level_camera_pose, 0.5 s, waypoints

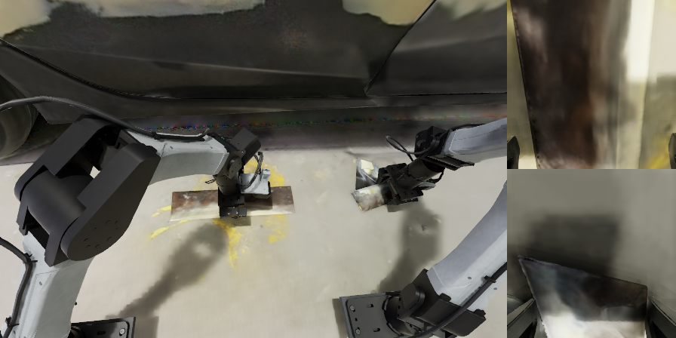R 443 656 285, -5 100 2, 22 3 -98, 68. L -17 632 245, 15 99 -2, 8 -3 -100, 98. Camera 670, 4 88 48, 100 -5 0
R611664321495600502522503402068 L496658311515599498508497400098

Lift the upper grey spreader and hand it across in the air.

R610657320495600500522501402062 L497653312516599500508499400098
